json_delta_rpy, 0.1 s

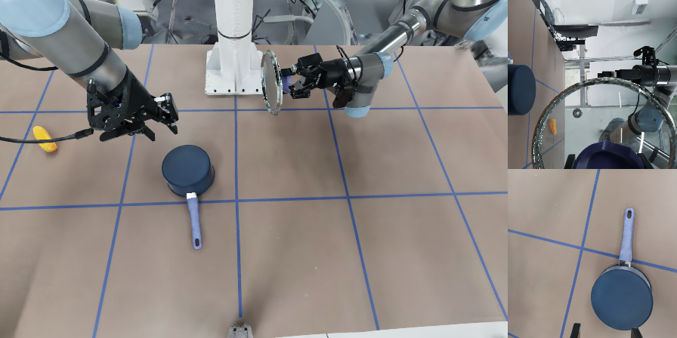R 531 -173 333, -2 24 -97, 16 -96 -24, 53. L 363 126 315, 19 -98 0, -1 0 100, 63. Camera 854 -1 808, -42 6 -91, 6 100 4

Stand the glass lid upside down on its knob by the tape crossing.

{"right": {"position": {"x": -18.0, "y": -2.9, "z": 19.8}, "rotation": {"roll": 1.2, "pitch": 0.5, "yaw": 0.2}, "grip": 0.55}, "left": {"position": {"x": 4.6, "y": -27.5, "z": -0.3}, "grip": 0.25}}
